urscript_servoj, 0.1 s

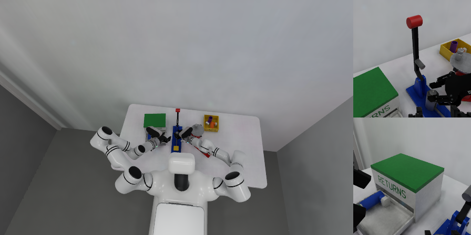R joints 40 107 -139 -72 19 21 30, 449 49 92, 57 56 -60, 71 -70 1, 35. L joints -61 -60 2 -127 14 47 62, 373 120 187, 62 -40 -67, -52 -86 2, 49. Camera -170 18 1379, 51 3 -86, 6 -100 0
servoj([0.6974, 1.8699, -2.4306, -1.2565, 0.3373, 0.3619, 0.5284]) # right
rq_move(114) # right
servoj([-1.0622, -1.0452, 0.0426, -2.2090, 0.2483, 0.8240, 1.0782]) # left
rq_move(59) # left

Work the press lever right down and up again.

servoj([0.6509, 1.8232, -2.4192, -1.3748, 0.3251, 0.4226, 0.5359]) # right
rq_move(112) # right
servoj([-1.2289, -1.0794, 0.0116, -2.1990, 0.0015, 0.8781, 1.0735]) # left
rq_move(55) # left
